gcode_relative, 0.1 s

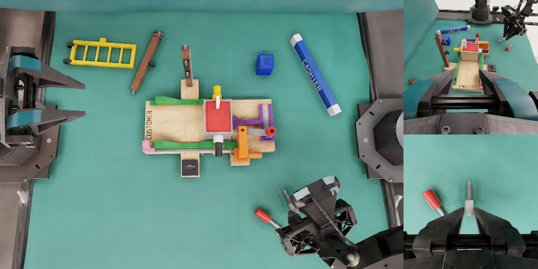R -169 -203 32, 32 14 -94, 41 -91 0, 13. L 23 216 248, 8 -93 -35, -100 -9 0, 40. Camera -130 10 673, 22 0 -98, 0 -100 0

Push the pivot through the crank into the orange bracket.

T1 G91 G1 X8.7 Y-2.4 Z0.3 A-3.5 B2.8 C-4.0 S0.0
T2 G91 G1 X0.0 Y0.0 Z0.0 A0.0 B0.0 C0.0 S40.3
